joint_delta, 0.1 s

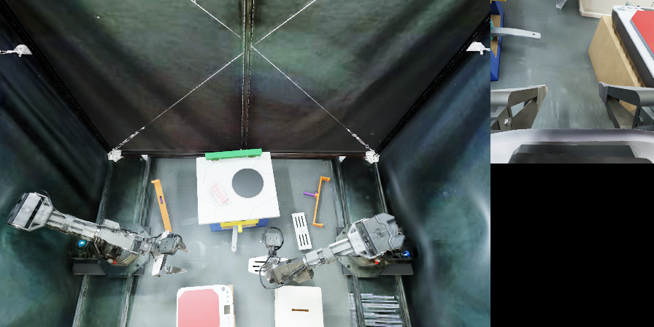R joints 17 13 17 -21 61 121, -55 -80 69, 31 9 -95, 3 99 10, 51. L joints -12 -41 75 4 1 -15, -55 210 113, -17 -79 -59, -98 10 16, 61. Camera -223 18 1238, 45 -2 -90, 0 -100 2

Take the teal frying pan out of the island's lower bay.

R480540418486551478491
